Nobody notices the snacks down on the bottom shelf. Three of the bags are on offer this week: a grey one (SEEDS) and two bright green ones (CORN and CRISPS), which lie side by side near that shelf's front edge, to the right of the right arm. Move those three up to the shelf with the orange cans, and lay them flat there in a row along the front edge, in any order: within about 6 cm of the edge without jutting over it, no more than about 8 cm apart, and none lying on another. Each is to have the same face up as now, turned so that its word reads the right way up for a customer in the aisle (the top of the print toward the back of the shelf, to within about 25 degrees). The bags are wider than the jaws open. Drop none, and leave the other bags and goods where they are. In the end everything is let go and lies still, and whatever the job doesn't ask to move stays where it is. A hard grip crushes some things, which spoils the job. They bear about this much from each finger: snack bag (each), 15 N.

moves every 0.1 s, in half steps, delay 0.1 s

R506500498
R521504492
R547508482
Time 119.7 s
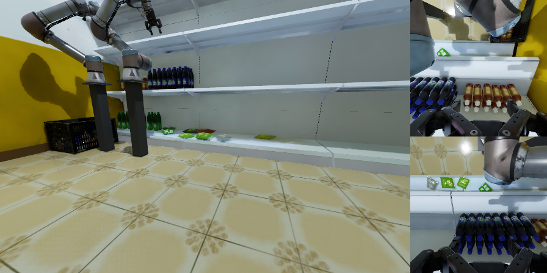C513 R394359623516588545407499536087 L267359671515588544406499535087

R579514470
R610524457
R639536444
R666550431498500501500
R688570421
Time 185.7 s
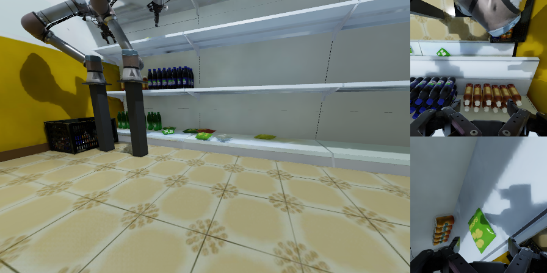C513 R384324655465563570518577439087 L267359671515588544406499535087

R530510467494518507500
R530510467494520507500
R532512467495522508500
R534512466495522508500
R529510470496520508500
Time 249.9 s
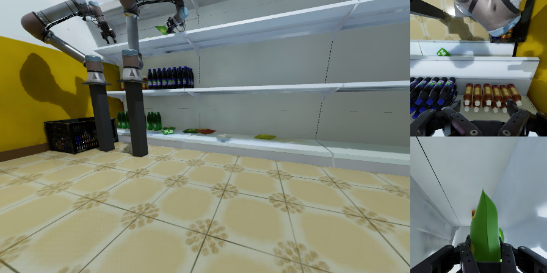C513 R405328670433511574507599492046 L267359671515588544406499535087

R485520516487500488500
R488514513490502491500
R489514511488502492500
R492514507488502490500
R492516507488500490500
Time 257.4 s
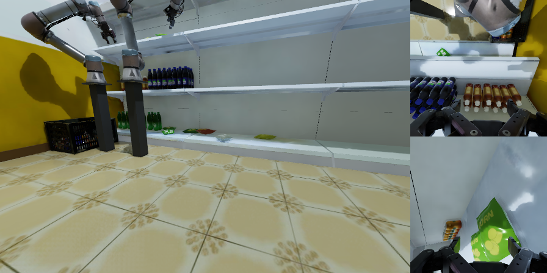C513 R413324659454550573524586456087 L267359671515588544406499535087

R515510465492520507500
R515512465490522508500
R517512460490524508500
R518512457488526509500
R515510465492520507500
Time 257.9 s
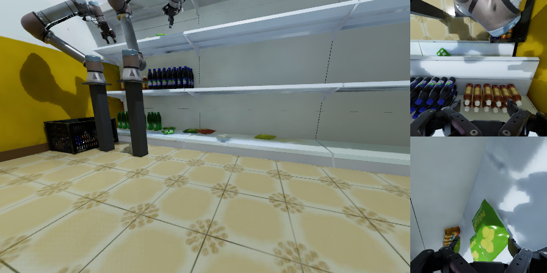C513 R416325654460552576515585449087 L267359671515588544406499535087

R515510465490520508500
R515512465490522508500
R515512460490524508500
R516514458489526511500
R513510465492520507500
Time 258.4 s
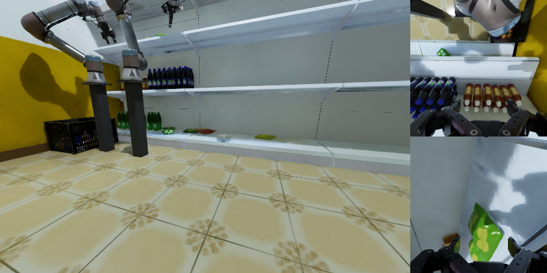C513 R418327648467554577506583444087 L267359671515588544406499535087

R515512465492520507500
R515512465490522508500
R517512460490524508500
R518512457489526511500
R515510465492520507500
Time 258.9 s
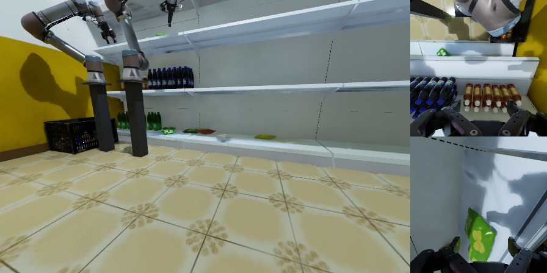C513 R420328643474557578495580440087 L267359671515588544406499535087

R515510465492522507500
R515512465490522508500
R515512460490524508500
R518514457489526511500
R515510465492520507500
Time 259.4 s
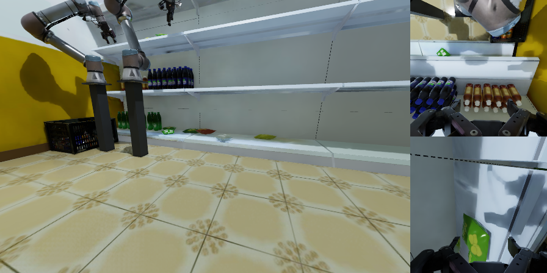C513 R423329637481560578484577438087 L267359671515588544406499535087

R515512465490520508500
R514512463490522508500
R517512460490524508500
R518512457489526511500
R515510465492520507500
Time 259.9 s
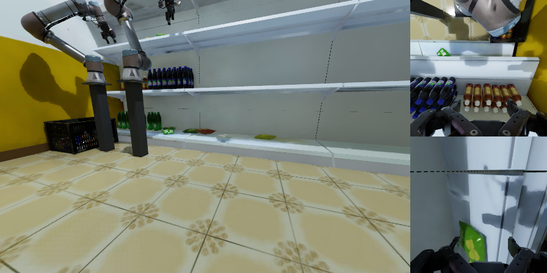C513 R425331632487563577474572436087 L267359671515588544406499535087

R515510465492522507500
R514512463490522508500
R517512460490524508500
R517514455489526511500
R515512465492520507500
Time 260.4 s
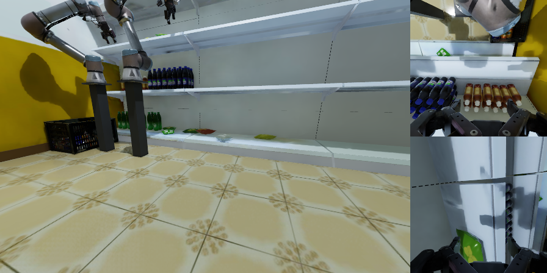C513 R427332626493566575463568437087 L267359671515588544406499535087

R514512463492520507500
R514512463490522508500
R515512460490524508500
R518512457489526511500
R515510465492520507500
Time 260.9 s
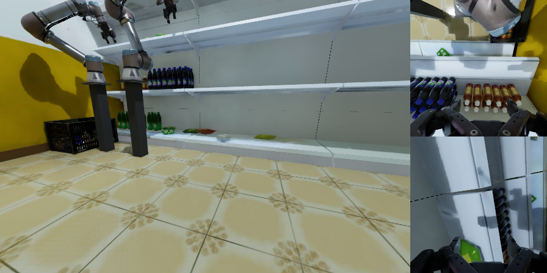C513 R430334620499569572453563438087 L267359671515588544406499535087

R514510463490522508500
R514512463490522508500
R517512460490524508500
R516512458491526510500
R515510465492520507500
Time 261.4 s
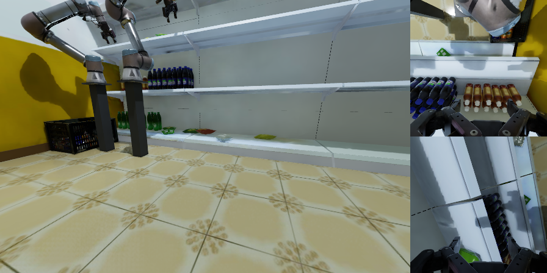C513 R432335614505573568442558442087 L267359671515588544406499535087

R513510465492520507500
R513510467492518507500
R513510467492518507500
R511510468492518507500
R512510470492518507500
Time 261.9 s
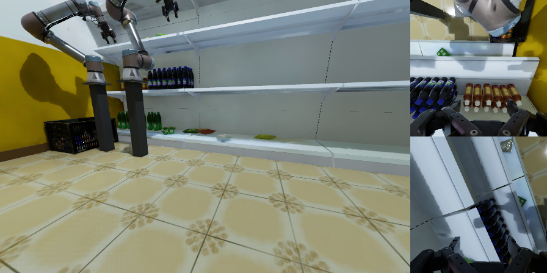C513 R434336609509576564434553446087 L267359671515588544406499535087

R510510471494516507500
R508508476493514505500
R509508478495512504500
R507506480495512504500
R506506483495510504500
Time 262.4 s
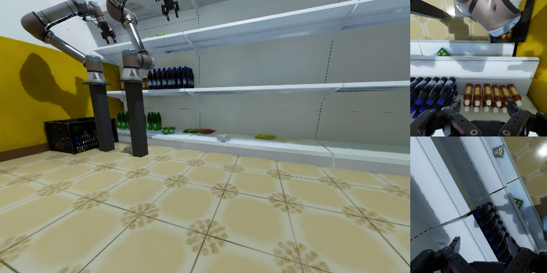C513 R435337606511578561429550450087 L267359671515588544406499535087

R506506483495510504500
R505506485495508504500
R505506485497508503500
R506506487497508503500
R504506488497506503500
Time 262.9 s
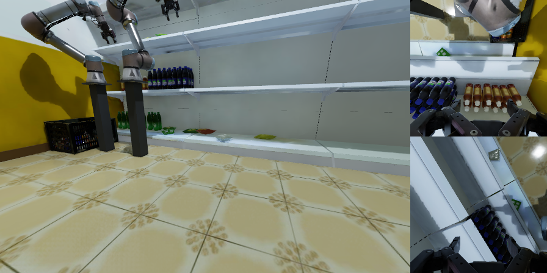C513 R436338603513580559426547452087 L267359671515588544406499535087

R504504488496506501500
R505504490498506501500
R505504490
R503504490498506501500
R503504490
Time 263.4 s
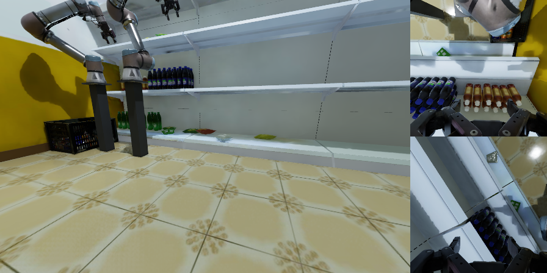C513 R437338602514581557424546454087 L267359671515588544406499535087

R503504490497504503500
R503504490497504503500
R504504492
R504504492499504503500
R504502492498504501500
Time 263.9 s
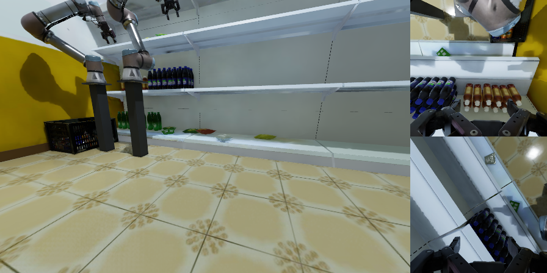C513 R437339600514581556422544455087 L267359671515588544406499535087

R504502492
R502502493
R502502495
hold
hold
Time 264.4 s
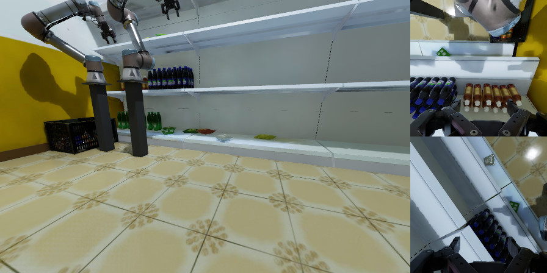C513 R438339599515582555422544456087 L267359671515588544406499535087

hold
R505506496499502503500
R518514487499504503500
R541528474500508504500
R567546458499510509500
R596566443500514511500
R622590426499520513500
R643616414500524517500
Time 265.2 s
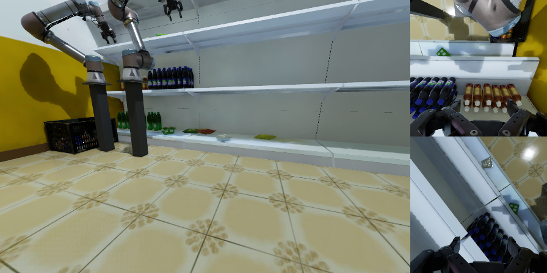C513 R445344595515583554418541460087 L267359671515588544406499535087

R661642405499528520500
R672668401500530522500
R634638424499524515500
R636658425500526517500
R637680427498530518500
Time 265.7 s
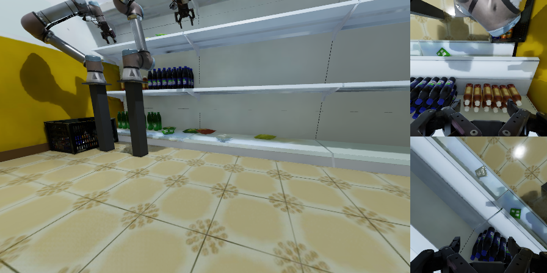C513 R468364581515584552410533471087 L267359671515588544406499535087

R647714424500534522500
R615678442498528518500
R614700445498530518500
R607720449499532520500
R606750452499536520500
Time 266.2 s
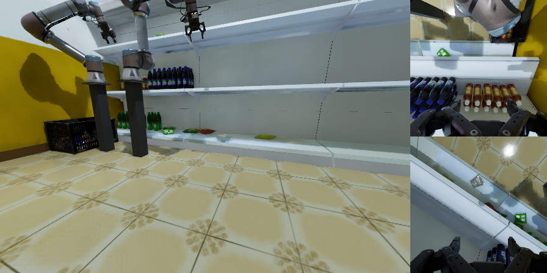C513 R488391571514586549404524486087 L267359671515588544406499535087

R579704466500530517500
R570718471498532518500
R558728478498534518500
R550748485499536520500
R535698491499528515500
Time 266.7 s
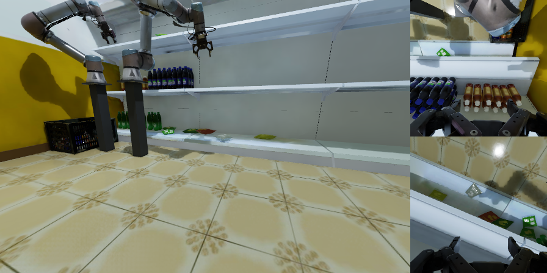C513 R500425565514588546401515502087 L267359671515588544406499535087

R523702498499530515500
R512702504499530515500
R503708507499532515500
R494708513499532515500
R485696516499530513500
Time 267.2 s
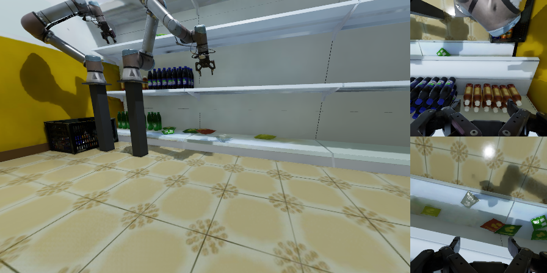C513 R504456564514589543402507519087 L267359671515588544406499535087

R479674518499528513500
R477646519498524511500
R477616517499520509500
R482584513498514507500
R486554509500508504500
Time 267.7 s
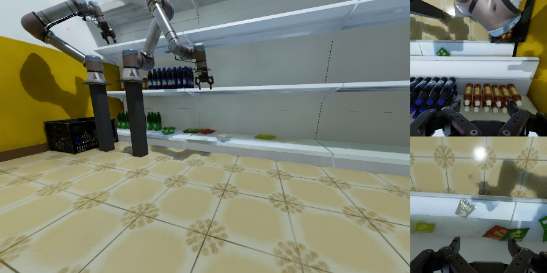C513 R502481566515590540405501532087 L267359671515588544406499535087

R491530505
R495516504
R497508503
R499504503
hold
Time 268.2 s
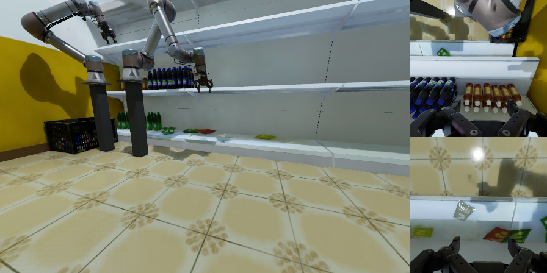C513 R501486567515591540406500535087 L267359671515588544406499535087

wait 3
R503512501
R507524502
R511534502
R515540501
R518542502
R518544502
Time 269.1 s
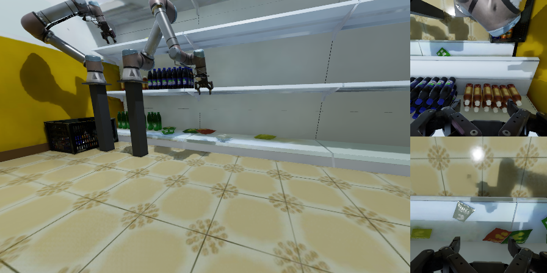C513 R501490568514591540406499535087 L267359671515588544406499535087

R518546502
R518546502
R518546502
R518546502
R518546502
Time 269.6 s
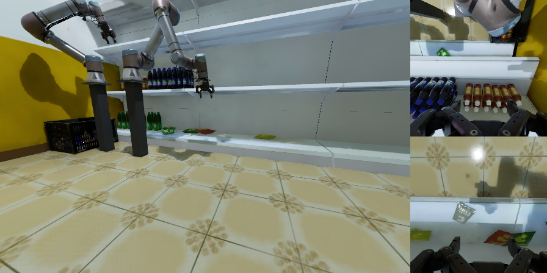C513 R504497568514591540406499535087 L267359671515588544406499535087

R518546502
R518546502
R520546501
R520546501
R520546501
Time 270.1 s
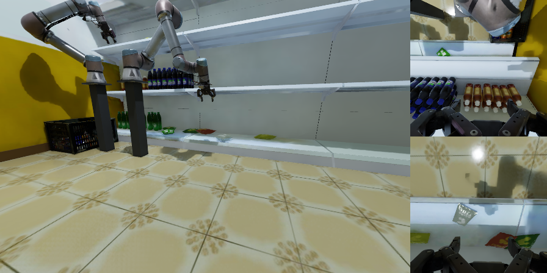C513 R506504568514591540406499535087 L267359671515588544406499535087

R518546502
R518546502
R518546502
R518546502
R518546502
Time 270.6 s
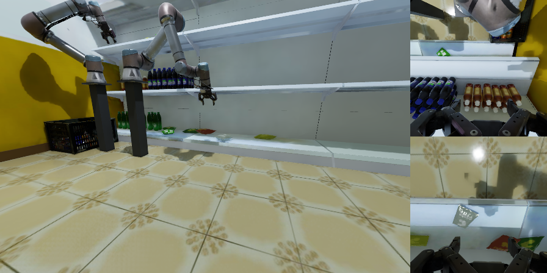C513 R509511568514591540406499535087 L267359671515588544406499535087

R518546502500502500500
R518546502
R518546502
R518546502
R518546502
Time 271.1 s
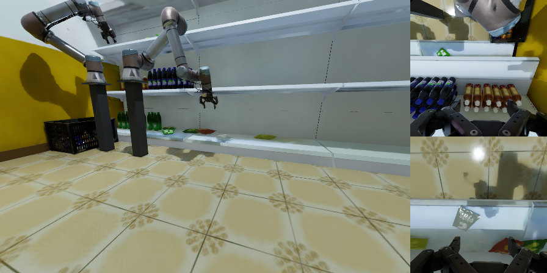C513 R511518569514591540406499535087 L267359671515588544406499535087

R518546502
R518546502
R518548502
R517548500
R517548500
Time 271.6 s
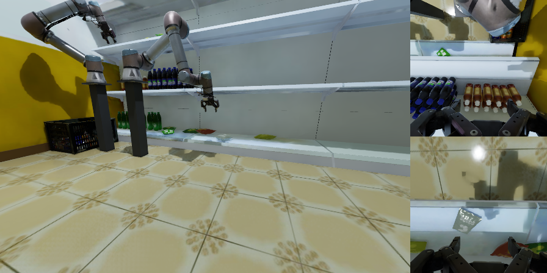C513 R514525569514591540407499536087 L267359671515588544406499535087

R518546502
R518546502
R518546502
R518546502
R518546502
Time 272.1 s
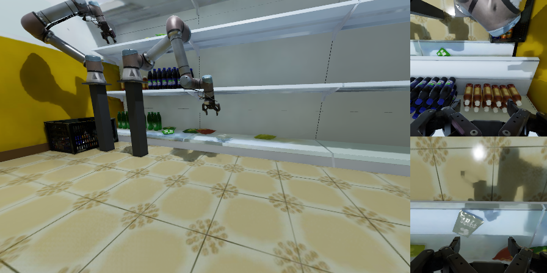C513 R516532569514591540407499536087 L267359671515588544406499535087

R518546502
R518546502
R518546502
R518546502
R520546503
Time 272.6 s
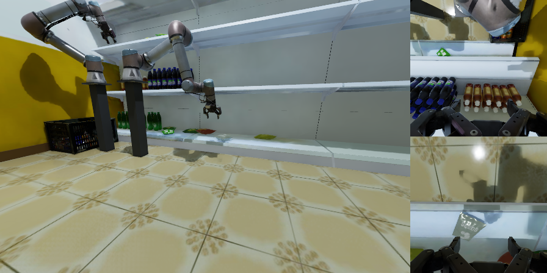C513 R519539570514591540407499536087 L267359671515588544406499535087

R521546505
R522546507
R520544507
R521544509
R521544509497502499500
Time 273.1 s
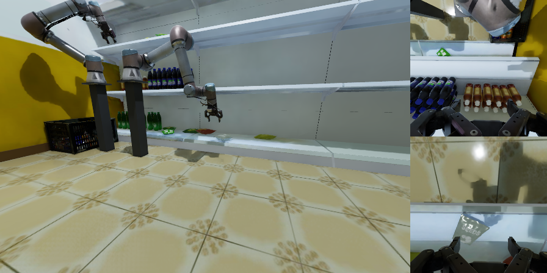C513 R522546571514591540407499536087 L267359671515588544406499535087

R521544509
R521544509
R524542512
R525540516
R526538518
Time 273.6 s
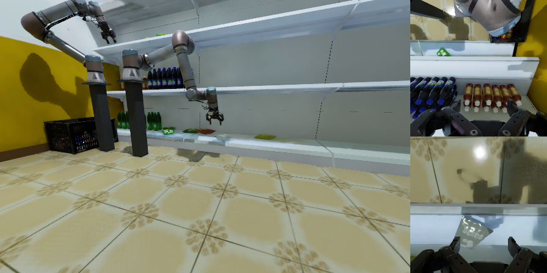C513 R525553572515591539407500536087 L267359671515588544406499535087

R525536521
R526536522
R526536522
R526536524
R526536524
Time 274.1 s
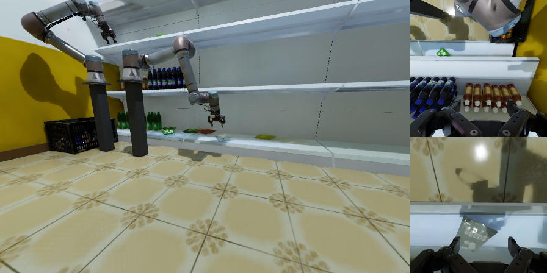C513 R528558575515591538407500536087 L267359671515588544406499535087

R525532527
R526528529
R526526531
R527524533
R528522534
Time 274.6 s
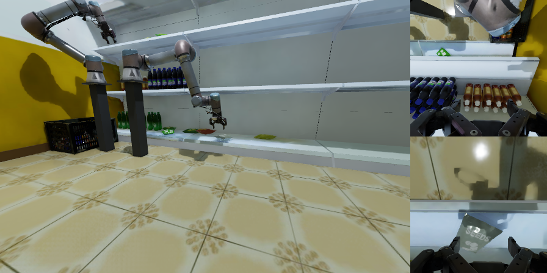C513 R532563579515591538407500536087 L267359671515588544406499535087

R528522534
R529522536
R528522534
R529520536
R527516537
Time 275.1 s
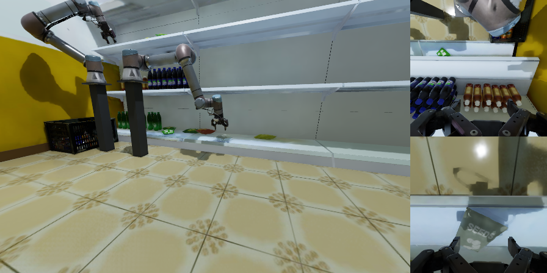C513 R537566585515591538407500536087 L267359671515588544406499535087

R527514539
R527514539
R527512539
R527512539
R527512539
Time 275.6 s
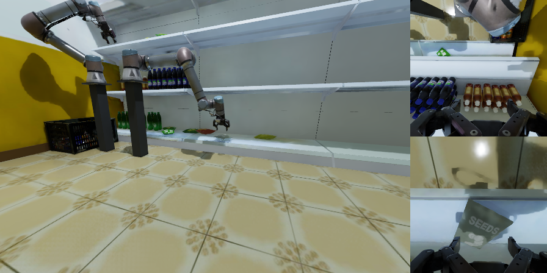C513 R540568590515591538407500536087 L267359671515588544406499535087

R527512539
R527512539
R528512541
R528512541
R528512541
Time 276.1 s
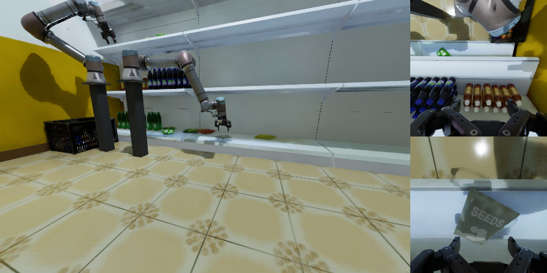C513 R545570596515591538407500536087 L267359671515588544406499535087

R528512541
R527512539
R527512539
R526512540
R520510531
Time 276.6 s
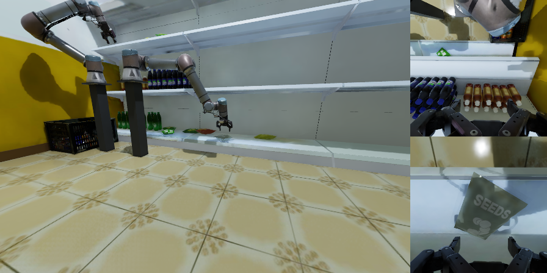C513 R549572602515591538407500536087 L267359671515588544406499535087

R519510527499502503500
R518510525
R518510525
R518510525
R515510524
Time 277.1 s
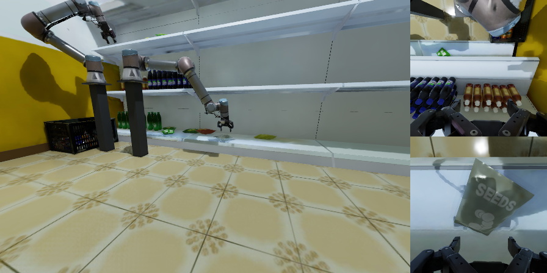C513 R552574607515591538407500537087 L267359671515588544406499535087

R515510522
R514508520
R513508518
R513506517
R509506514
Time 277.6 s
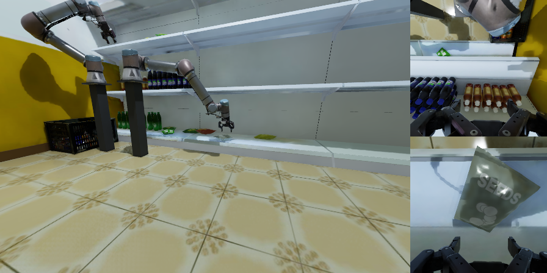C513 R554575610515591538407499537087 L267359671515588544406499535087

R509506512
R509504512
R508504510
R508504510
R505504509
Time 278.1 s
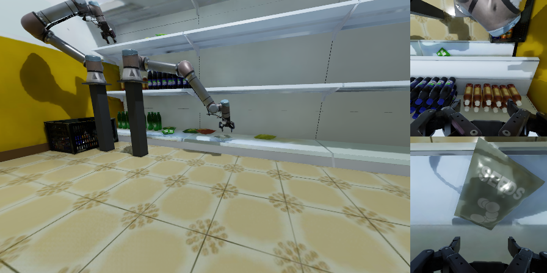C513 R555576612515591538407499537087 L267359671515588544406499535087

R505504509
R505504507
R505502507
R505502507
R505502507
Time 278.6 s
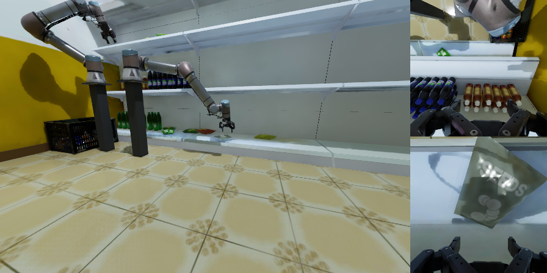C513 R556576613515591538407499537087 L267359671515588544406499535087

R505502507
R505502507
R505502507
R505504507
R504504505
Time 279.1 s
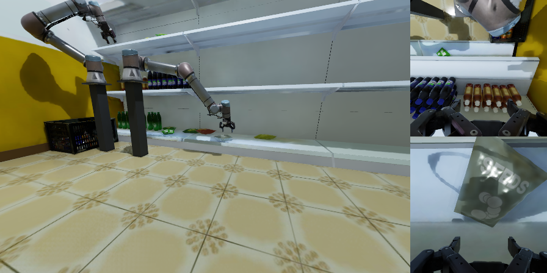C513 R557577614515591538407499537087 L267359671515588544406499535087

R503502503
hold
hold
hold
R502510499
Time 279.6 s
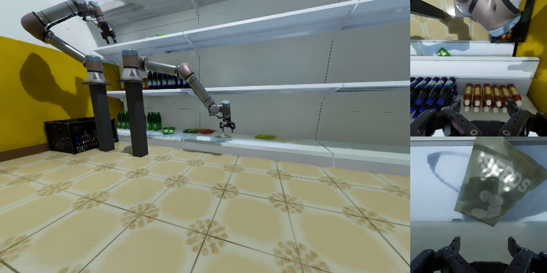C513 R557577615515591538407499537087 L267359671515588544406499535087

R502518499
R502526499
R500530500
R500530500
R500528500
R500526500
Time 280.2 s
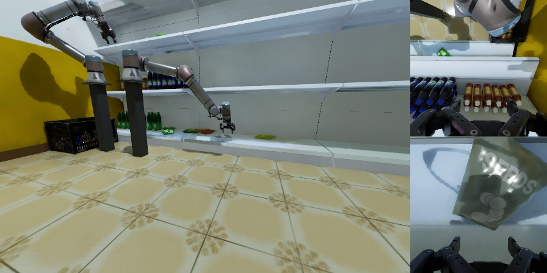C513 R557581615514591538407499537087 L267359671515588544406499535087

R502522499
R502520499
R502518499
R500518500
R500516500
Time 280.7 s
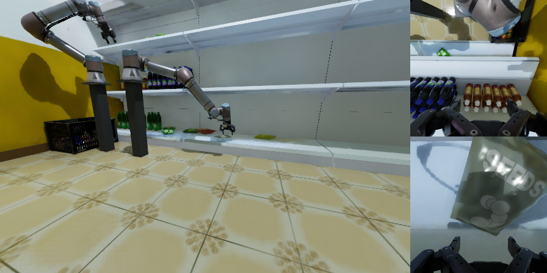C513 R557584615514591538407499537087 L267359671515588544406499535087

R500514500
R500512500
R500510500
R500510500
R500510500
